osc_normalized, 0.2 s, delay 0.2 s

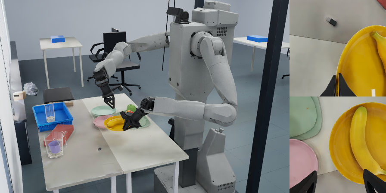R 574 24 213, -33 8 -94, 23 97 0, 66. L 549 197 122, 59 -28 -75, 7 -91 40, 4. Camera 985 1688 892, -33 -88 -34, -94 35 0

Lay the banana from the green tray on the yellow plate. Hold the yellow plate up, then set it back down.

[-0.002, 0.005, 0.002, 0.009, -0.009, -0.008, -0.47, -0.026, -0.029, -0.146, 0.000, -0.005, -0.001, 1.00]
